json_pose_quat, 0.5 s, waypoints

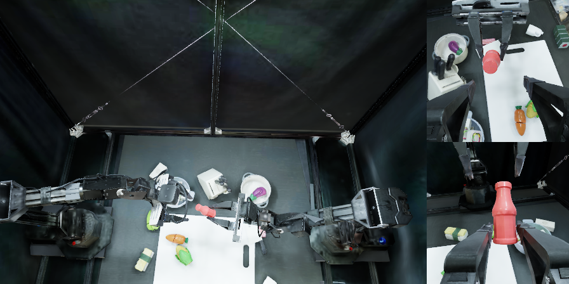R 29 3 228, 16 99 -5, 99 -16 0, 28. L 30 77 276, -12 -80 -58, -99 14 0, 60. Camera -216 17 1256, 44 -2 -90, 2 -100 2
{"right": {"position": [0.029, 0.003, 0.228], "rotation": [0.448, -0.553, -0.470, -0.523], "gripper": 0.028}, "left": {"position": [0.030, 0.077, 0.276], "rotation": [0.344, 0.582, -0.673, 0.299], "gripper": 0.060}}

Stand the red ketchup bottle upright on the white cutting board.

{"right": {"position": [0.026, 0.006, 0.225], "rotation": [0.450, -0.551, -0.470, -0.522], "gripper": 0.000}, "left": {"position": [0.032, 0.074, 0.286], "rotation": [0.350, 0.579, -0.669, 0.308]}}
